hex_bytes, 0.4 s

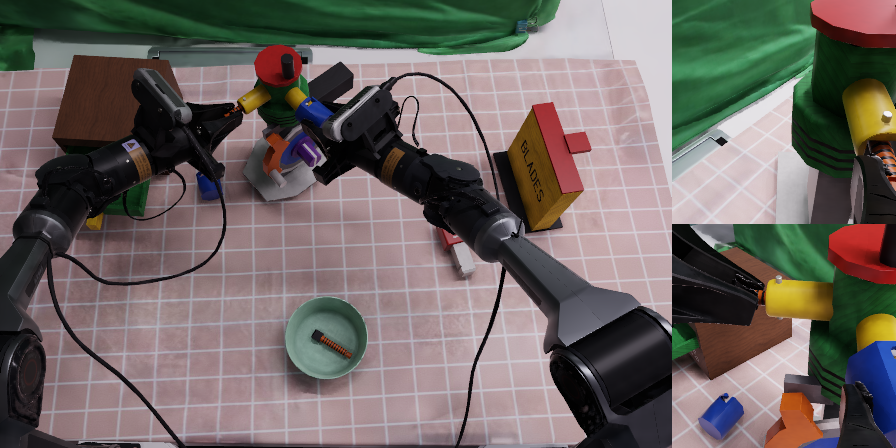R -14 701 431, -70 33 64, 67 0 74, 35. L -135 702 437, 72 29 63, 65 0 -76, 8. Camera 912, 1 93 37, 100 -1 0

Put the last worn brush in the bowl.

800800800800800800FFF7AA80F6FA8037EE80DFFF
